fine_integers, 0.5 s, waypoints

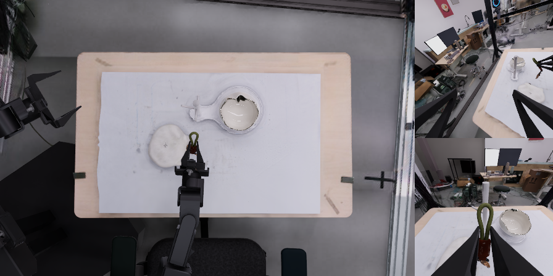R 618 -82 210, 59 77 -26, 80 -61 1, 19. L 429 212 417, 94 -2 -34, -13 -94 -31, 99. Camera 623 -142 1515, 3 4 -100, 82 -57 0
61780,-8203,21026,-19146,-9549,-14749,1945,42891,21187,41730,-23975,4284,-16907,9927

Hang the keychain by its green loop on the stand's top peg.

63424,-6179,20826,-18785,-9222,-15101,1351,42889,21189,41724,-23978,4284,-16902,9928
